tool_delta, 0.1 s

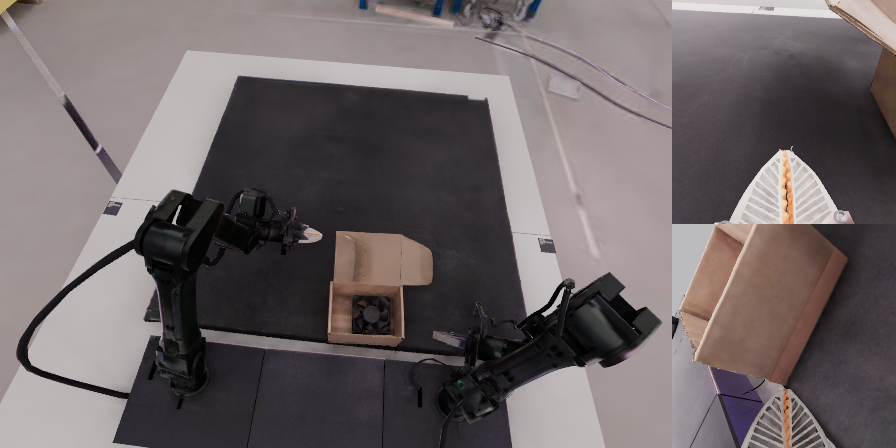R 259 823 215, -87 35 34, 48 77 42, 0. L -29 793 460, 98 20 -1, 0 -2 -100, 0. Camera 885, 2 85 53, 100 -3 0

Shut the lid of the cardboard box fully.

R500500500 L501498500497502501500
